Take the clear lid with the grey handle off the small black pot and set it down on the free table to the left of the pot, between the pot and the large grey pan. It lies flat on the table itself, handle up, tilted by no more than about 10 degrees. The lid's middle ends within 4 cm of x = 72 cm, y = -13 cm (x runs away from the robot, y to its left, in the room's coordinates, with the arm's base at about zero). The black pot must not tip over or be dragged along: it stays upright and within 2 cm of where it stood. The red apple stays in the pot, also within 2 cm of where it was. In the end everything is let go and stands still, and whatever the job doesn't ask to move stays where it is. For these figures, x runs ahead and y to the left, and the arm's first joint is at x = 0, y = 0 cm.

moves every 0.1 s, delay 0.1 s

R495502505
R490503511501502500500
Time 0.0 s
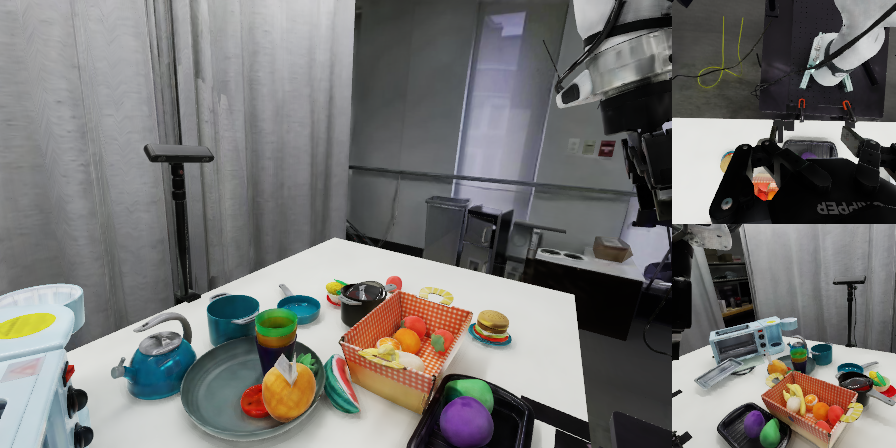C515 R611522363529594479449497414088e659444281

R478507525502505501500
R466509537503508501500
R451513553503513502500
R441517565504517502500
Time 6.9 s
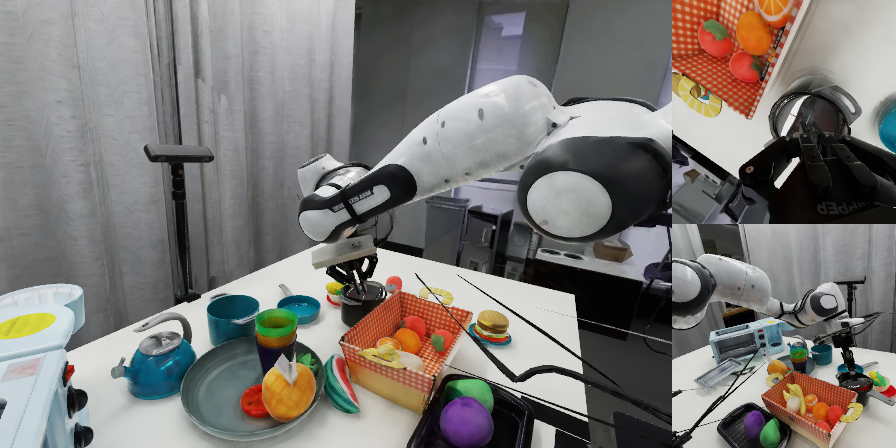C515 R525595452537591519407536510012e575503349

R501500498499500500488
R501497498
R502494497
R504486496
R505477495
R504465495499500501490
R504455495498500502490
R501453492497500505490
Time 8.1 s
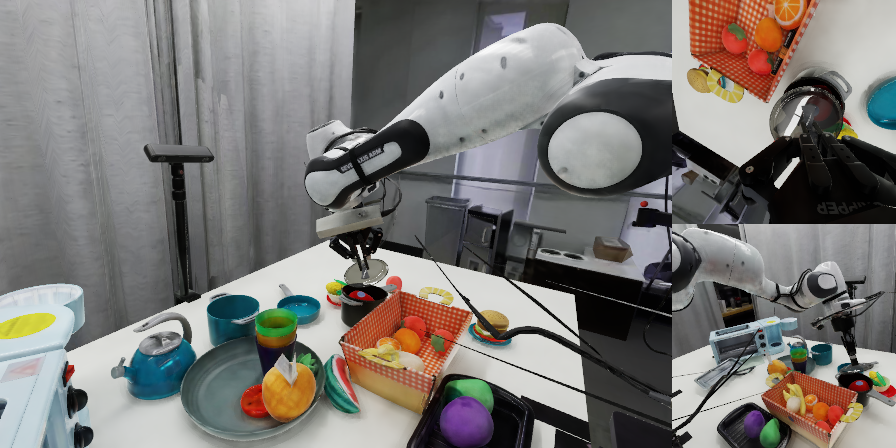C515 R525579451531593518405530510012e577491347

R460489451486499522490
R455501448486499524490
R454508447487499524490
R460515452490499518490
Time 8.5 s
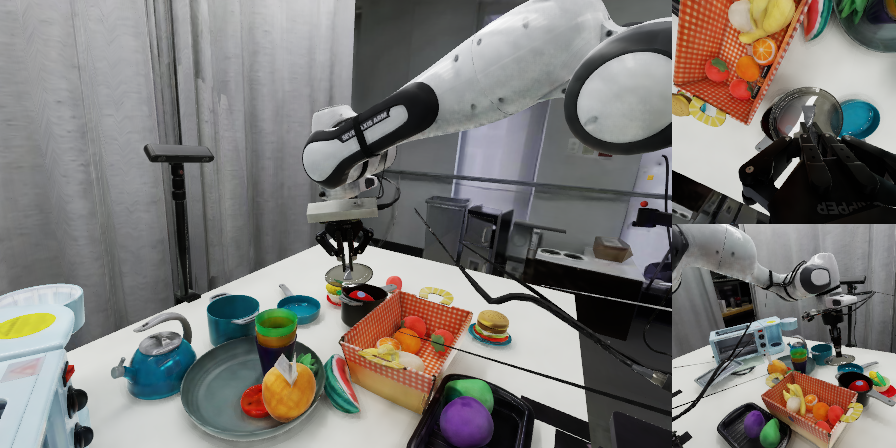C515 R511577437511599506401510507012e580483343

R466519458492500512490
R476517469495500507490
R482514479497500505490
R489506489498501504490
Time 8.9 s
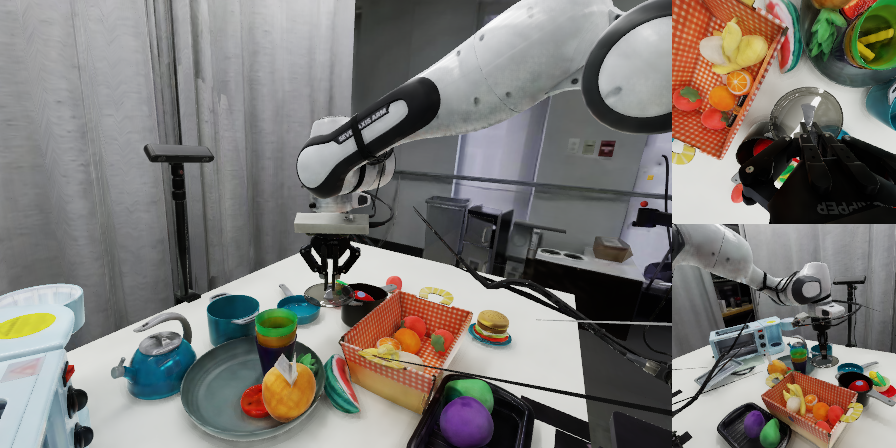C515 R503584426503600501400503505012e580480342

R493500495498502503490
R495496499498502503490
R495495500498502503490
R495495500498502503490
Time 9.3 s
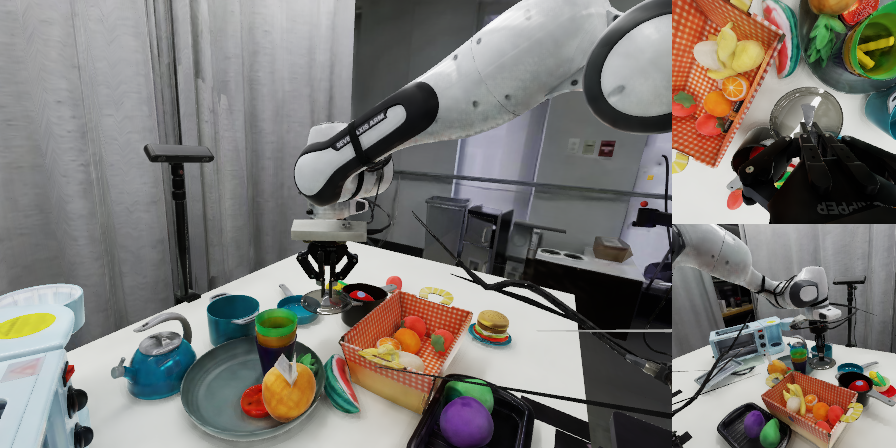C515 R503586425503600501400503505012e579480341

R495495500498502503490
R496495500499502503490
R497495501
R497497501
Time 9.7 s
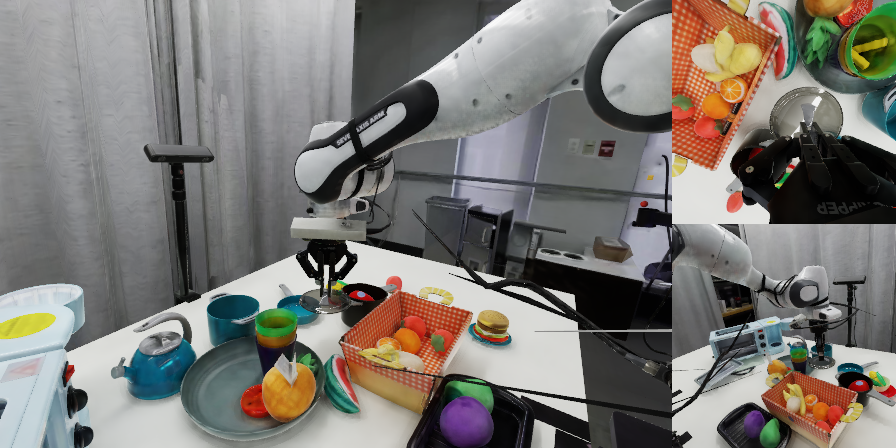C515 R502585425501600500400501507012e579480341

R498499500
hold
hold
hold
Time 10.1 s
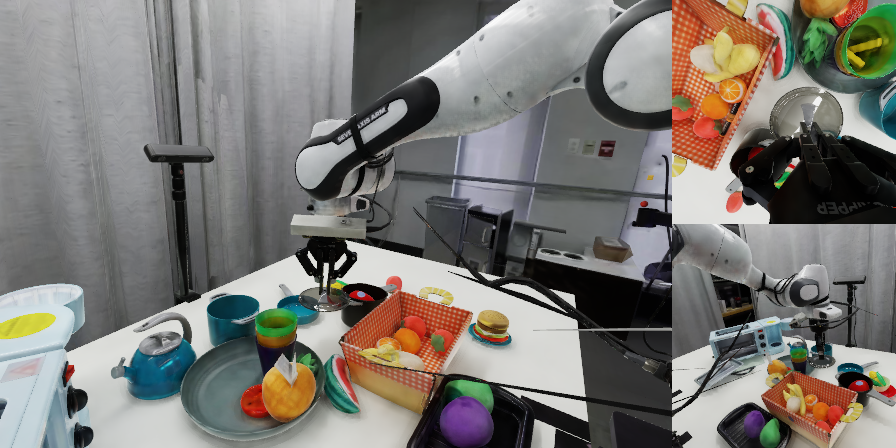C515 R501584425500600500400500507012e580480341

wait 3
R501507502
R501514502
R502531504
R503547505
R503559506
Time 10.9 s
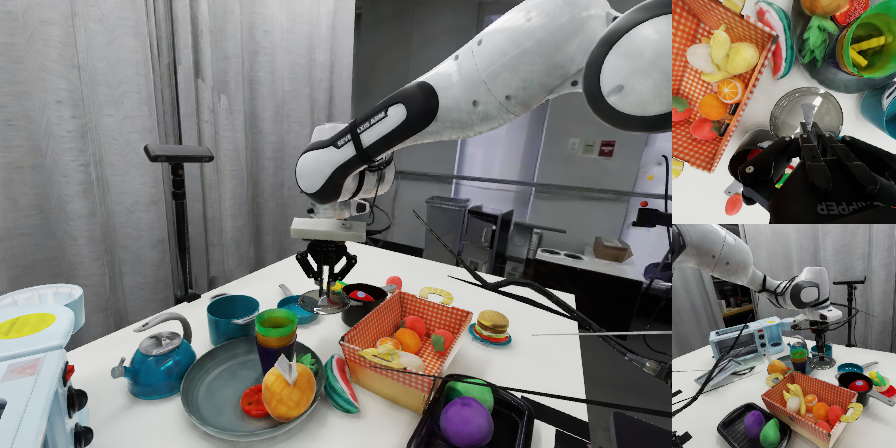C515 R502587425500600500400500507012e579481342

R503563507
R502556506
R500546506
R498532506
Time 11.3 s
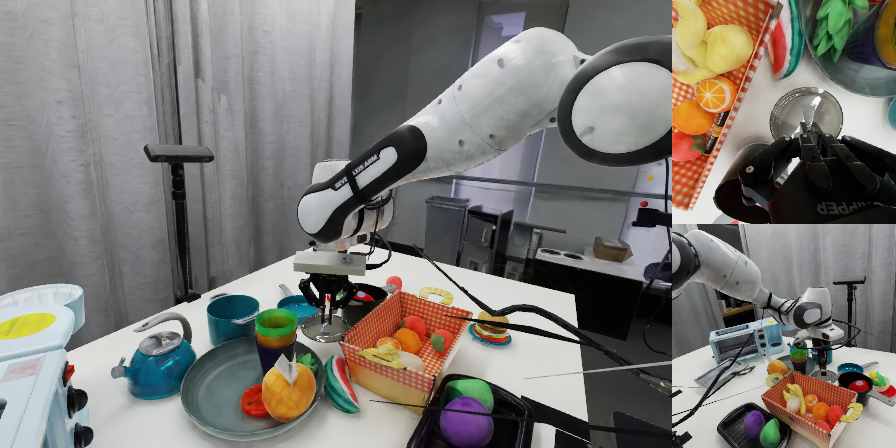C515 R504606426500600500400500509012e577489345

R497522506
R496515506
R496512505
R496509505
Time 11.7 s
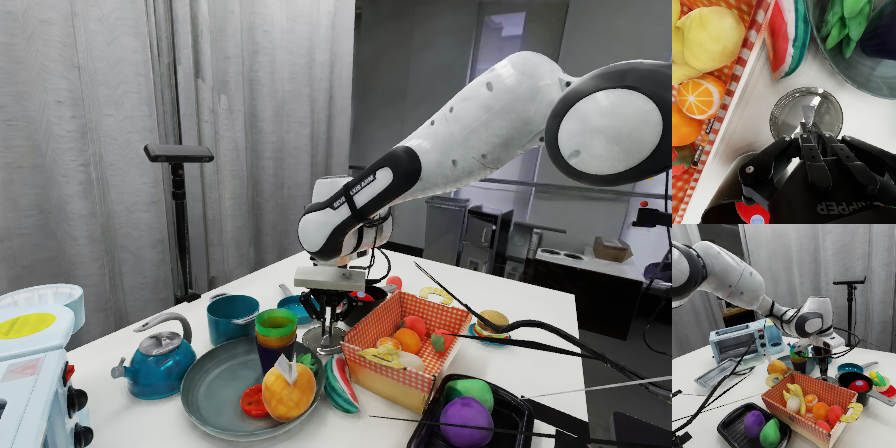C515 R504611426500600500400500509012e576492346

R497507504
R497505504
R497504504
R497504503
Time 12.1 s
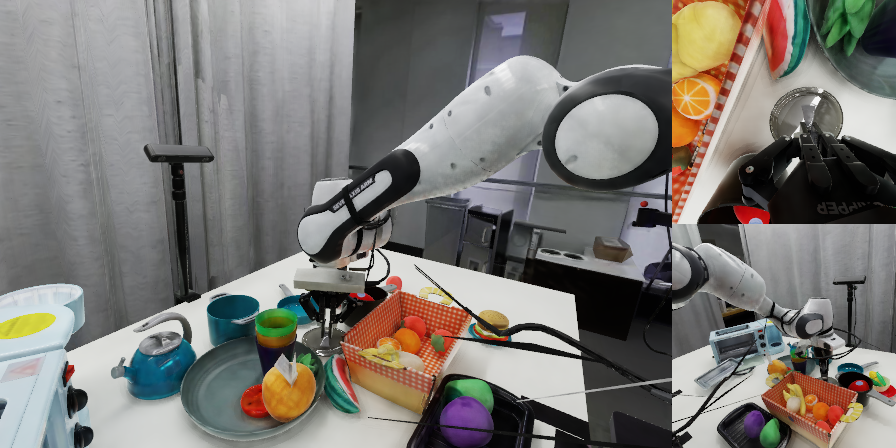C515 R504611427500600500400500509012e576494346

R497505503
R498505502
R499504502
R500502501
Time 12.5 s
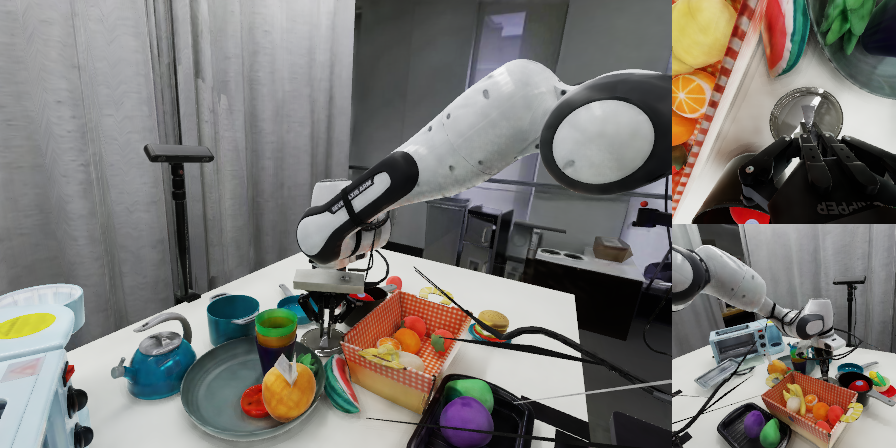C515 R503612427500600500400500508012e576494347

hold
hold
R501500500499500499526
R501500499499500499526
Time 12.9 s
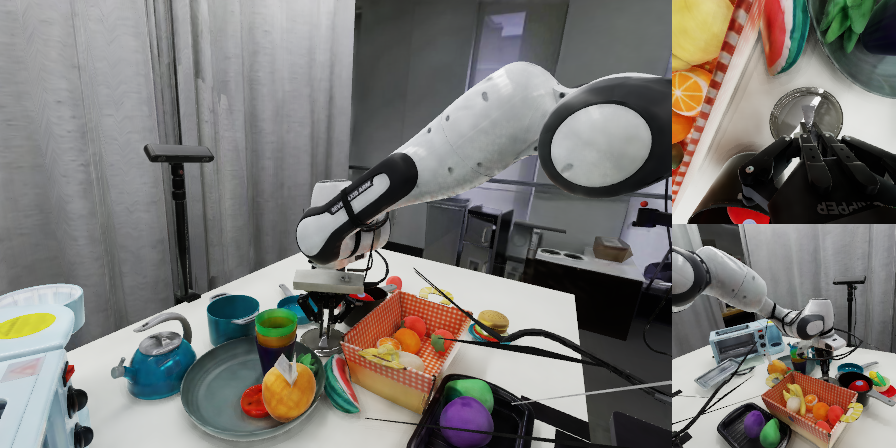C515 R503612428499600500400499507013e576495347

R502500499499500499525
R502499499499500499515
R502494498500500499506
R502490498
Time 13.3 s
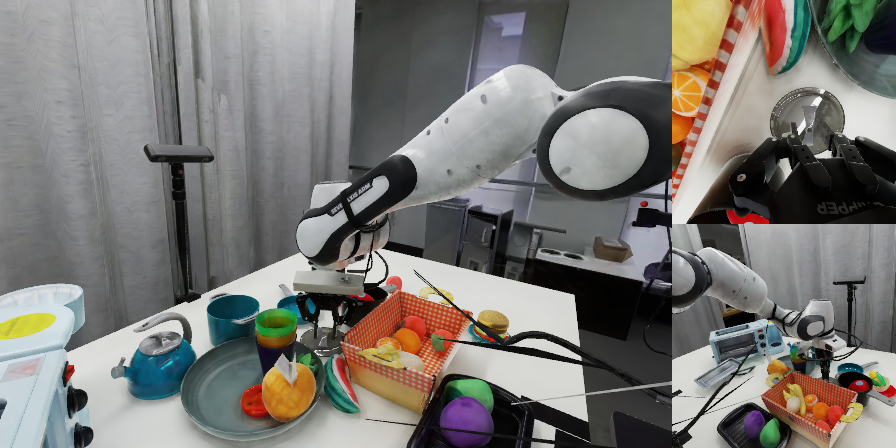C515 R503613428500600500400500507038e576496347

R502479497
R503470495
R503453493
R502441491
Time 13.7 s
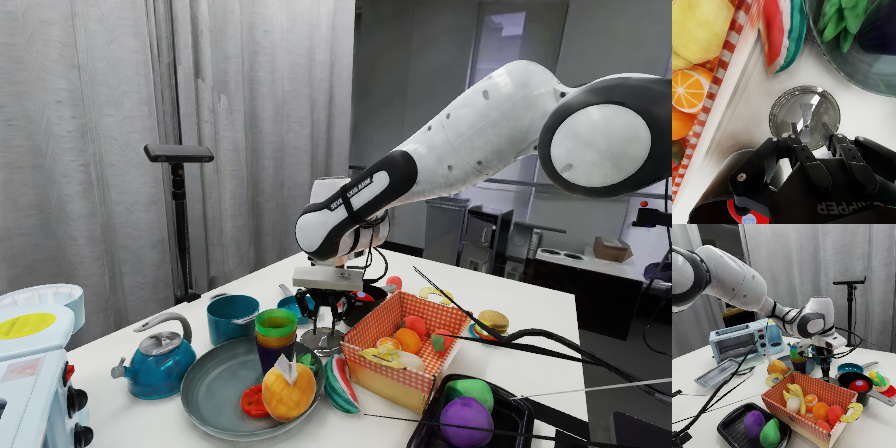C515 R502610428499600500400499507037e576494347

R502435490
R503434488
R505447489
R507461490
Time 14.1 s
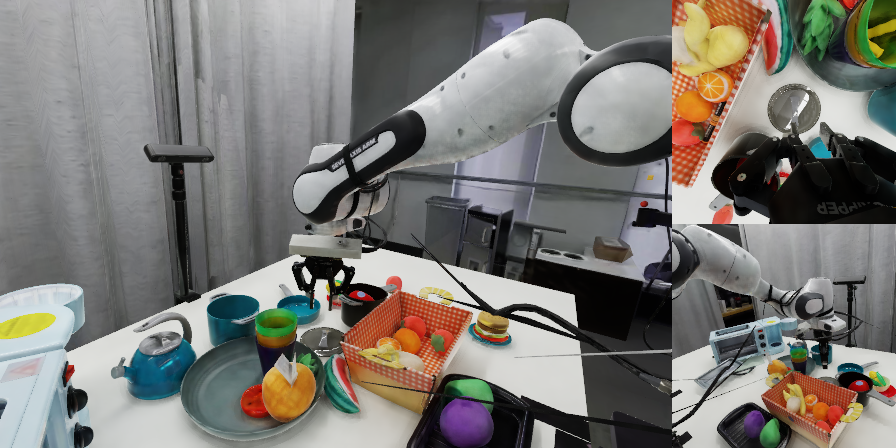C515 R500593427498600499400498506037e578487345

R509478492
R510490493501501497500
R511496494501501497500
R511498494501501497500
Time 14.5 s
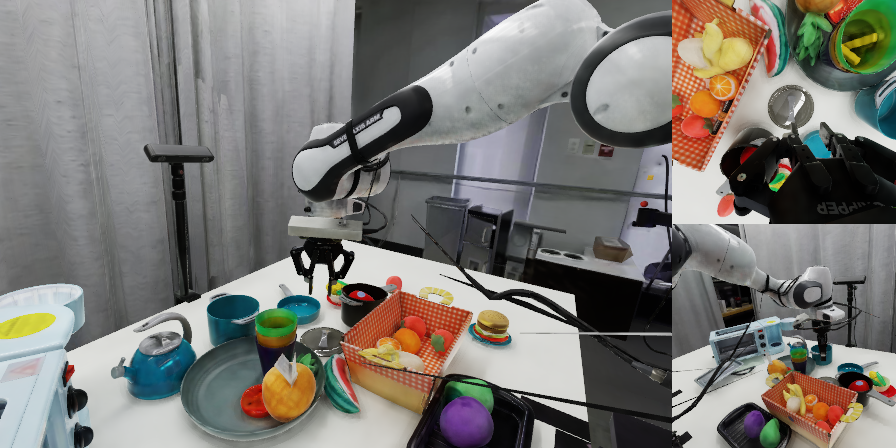C515 R499586427498600499400498506037e579484343

R510497495501501497500
R509496495501501497500
R509495495501501497500
R507495495
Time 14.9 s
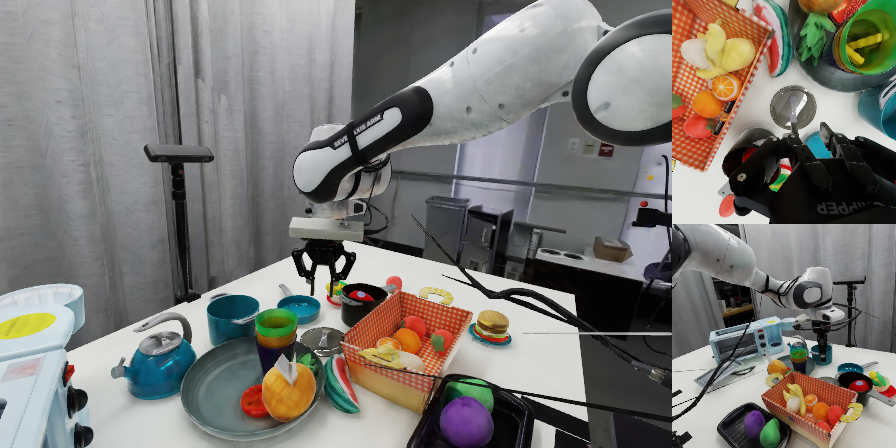C515 R500586426499600499400499506037e579483343

R504497496
R502499498
hold
R500502501
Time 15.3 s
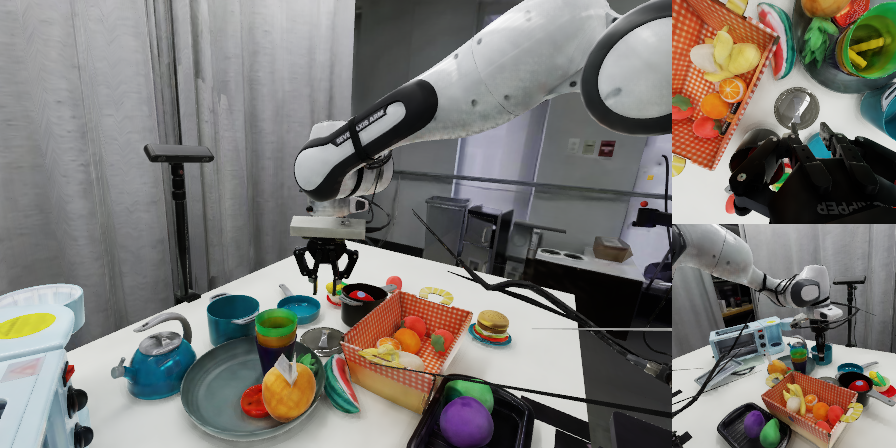C515 R502585425501600499400501506037e579481342

R499501502
R499501502
R498501502
R498501502
R498501502
R498501502
R498501502
R498501502
R498501502
R498501502
R498501502
R498501502
R499501502
R499501501
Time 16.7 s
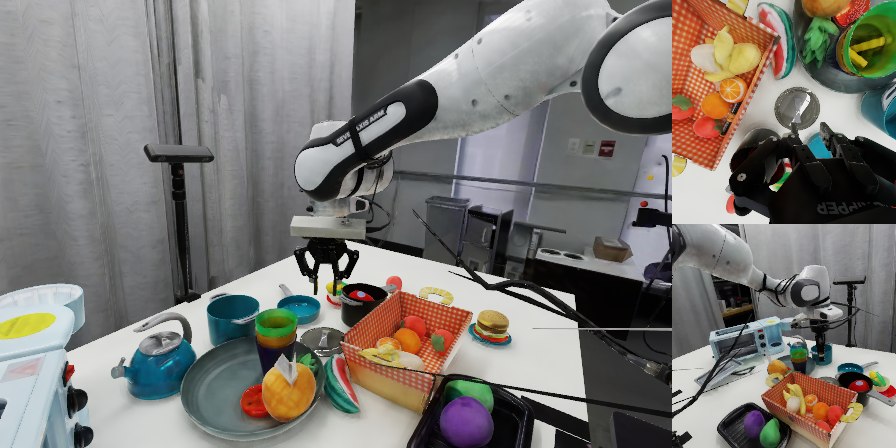C515 R502585425501600499400501507037e579481342

hold
hold
hold
hold
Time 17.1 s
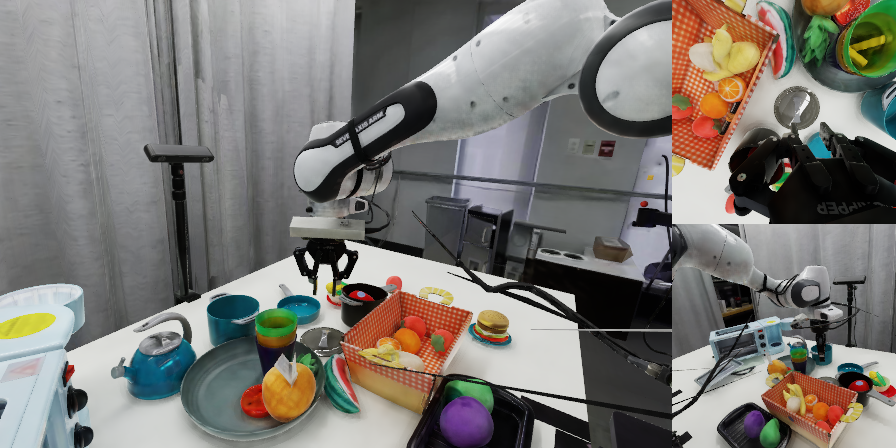C515 R501585425501600500400501507037e579481342

hold
hold
hold
hold
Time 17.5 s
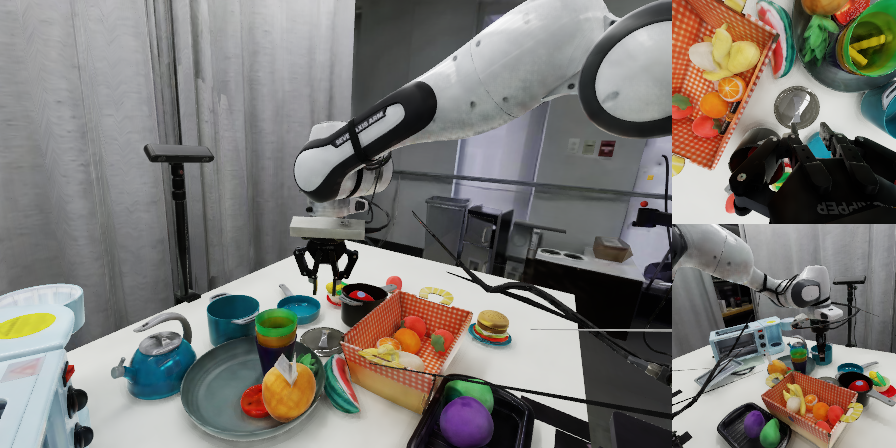C515 R501585425501600500400501507037e579481342

hold
hold
hold
hold
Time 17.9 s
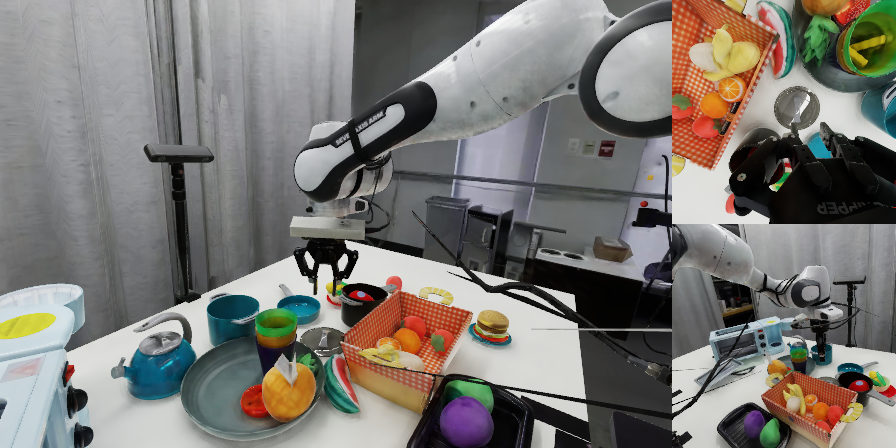C515 R502585425501600499400501507037e579481342

hold
hold
hold
hold
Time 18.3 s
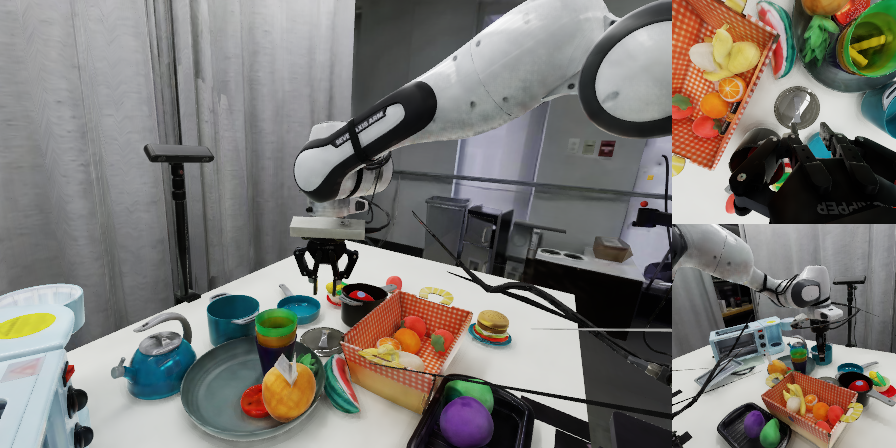C515 R502585425501600499400501507037e579481342

done
